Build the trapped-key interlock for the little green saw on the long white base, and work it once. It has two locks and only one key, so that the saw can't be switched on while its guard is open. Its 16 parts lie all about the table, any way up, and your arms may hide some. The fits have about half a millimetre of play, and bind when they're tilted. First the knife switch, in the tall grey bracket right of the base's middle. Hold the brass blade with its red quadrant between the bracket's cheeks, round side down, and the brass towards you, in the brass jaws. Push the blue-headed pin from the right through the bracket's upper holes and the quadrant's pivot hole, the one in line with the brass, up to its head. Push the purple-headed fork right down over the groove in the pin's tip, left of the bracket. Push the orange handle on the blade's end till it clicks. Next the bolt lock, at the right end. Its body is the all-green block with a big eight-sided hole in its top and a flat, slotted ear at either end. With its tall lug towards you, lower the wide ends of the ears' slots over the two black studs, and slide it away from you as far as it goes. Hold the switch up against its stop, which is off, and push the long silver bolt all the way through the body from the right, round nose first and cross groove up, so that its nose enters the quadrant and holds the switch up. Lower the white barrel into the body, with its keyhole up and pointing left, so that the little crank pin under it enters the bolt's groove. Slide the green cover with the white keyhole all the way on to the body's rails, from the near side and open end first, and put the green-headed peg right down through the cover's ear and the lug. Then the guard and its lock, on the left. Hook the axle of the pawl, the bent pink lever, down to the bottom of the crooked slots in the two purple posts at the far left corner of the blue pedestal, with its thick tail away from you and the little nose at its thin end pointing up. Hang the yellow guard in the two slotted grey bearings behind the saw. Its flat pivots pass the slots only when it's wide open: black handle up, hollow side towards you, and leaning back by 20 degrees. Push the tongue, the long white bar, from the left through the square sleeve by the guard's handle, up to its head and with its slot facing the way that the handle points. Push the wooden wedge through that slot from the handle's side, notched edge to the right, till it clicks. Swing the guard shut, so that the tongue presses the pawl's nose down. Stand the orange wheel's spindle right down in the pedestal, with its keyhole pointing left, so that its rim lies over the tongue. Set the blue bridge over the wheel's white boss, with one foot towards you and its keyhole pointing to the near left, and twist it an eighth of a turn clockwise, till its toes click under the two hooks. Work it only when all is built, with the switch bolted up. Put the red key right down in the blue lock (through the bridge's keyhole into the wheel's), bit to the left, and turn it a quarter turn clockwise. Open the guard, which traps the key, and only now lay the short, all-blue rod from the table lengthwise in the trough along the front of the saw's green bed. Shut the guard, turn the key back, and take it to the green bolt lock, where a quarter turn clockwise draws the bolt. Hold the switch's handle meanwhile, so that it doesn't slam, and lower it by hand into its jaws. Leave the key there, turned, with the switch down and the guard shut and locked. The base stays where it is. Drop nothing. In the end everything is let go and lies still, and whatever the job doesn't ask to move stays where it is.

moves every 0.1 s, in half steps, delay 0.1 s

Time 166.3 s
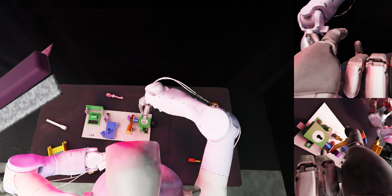C566 R499762336501583444508444417066e564673298 L485754290573432495567573484028e382709263

R508484502 L491468509568520513500
R508484502503500504500 L493474514568520513500
R510484503 L491480525567518515500
R509484505503500504500 L491486534566516517500
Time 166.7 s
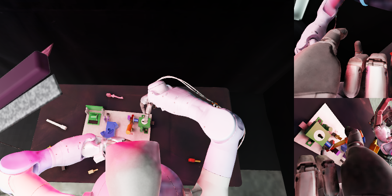C566 R501759336500584446509446416066e566671296 L483748292575453453558580514028e381704264

R503484504 L492494545567514519500
R495482504503500504500 L492500554567512519500
R492482503502498505500 L489506569565512523500
R492482503 L488510579566510526500
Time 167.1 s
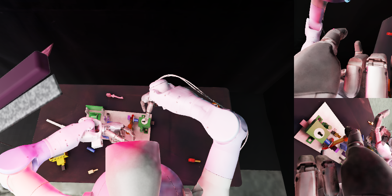C566 R502756337498585447511448416066e568669295 L481748302572495431550573547028e382699267

R494482503503500504500 L485514592565508527500
R494482503 L481518601562506528500
R493484505504500502500 L479520604557502530500
R494484503503500504500 L479522604550500529500
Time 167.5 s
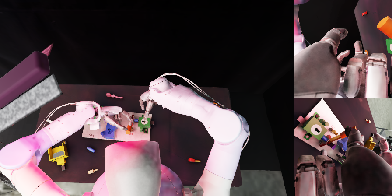C566 R500752338496586449512449415066e569668295 L477752323564542436539553575028e386695273

R492482503503500504500 L475526602546500529500
R493482505503500504500 L472528600543500530500
R489486503 L468530599540498532500
R486486501503500504500 L467532596537498533500
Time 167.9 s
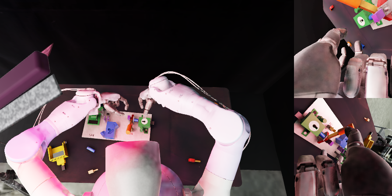C566 R499748339494586450513451414066e569667294 L470758345551574457529533590028e392693280

R484486501 L463538591534498534500
R485488503504498502500 L458542589532498533500
R485488503 L453546584529498536500
R483486502501500503500 L451552580527498539500
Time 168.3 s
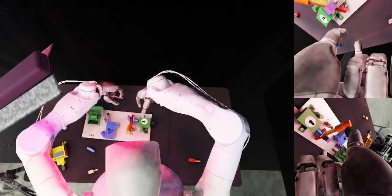C566 R496746339493587452515453413066e568666294 L461767365529593479521515597028e400692286

R484488501501500503500 L448556572525502543500
R486488501503500504500 L445560566524502544500
R485486503 L441564557522504548500
R484488501504498502500 L438568549519506551500
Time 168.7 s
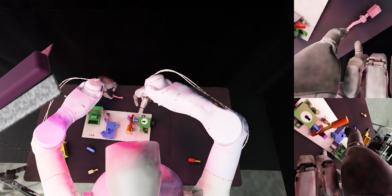C566 R493743340491588453516455412066e567665294 L448779380497600497518503598028e410695291

R491494500 L465540527510504528500
L497510505502502505500
hold
hold
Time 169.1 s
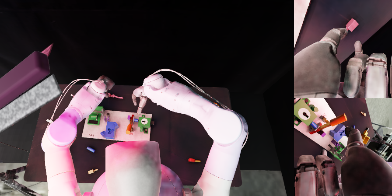C566 R491742340491588454517456412067e567664294 L442786385480598504520500598028e417699294

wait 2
L496528500503498499500
L491556500503496499500
L492562498
L497556501
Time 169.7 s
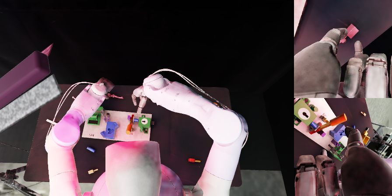C566 R491742340491588454517456412067e567664294 L440793385480598505519499598028e419704294

L503532499501500498493
L507510499501500498493
L504502502500498500491
L504504500500500500495
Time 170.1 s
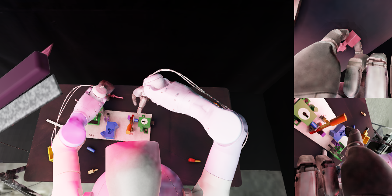C566 R491742340491588454517456412067e567664294 L440799385480598505518499598020e423709293

L502502501500500500483
L500500500500500500485
L501500498500500500491
L500500500500500500491
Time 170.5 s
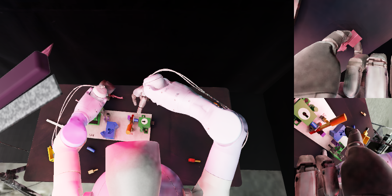C566 R491742340491588454517456412067e567664294 L441799385480598505518499598012e424710293

L499500502500500500491
hold
hold
hold
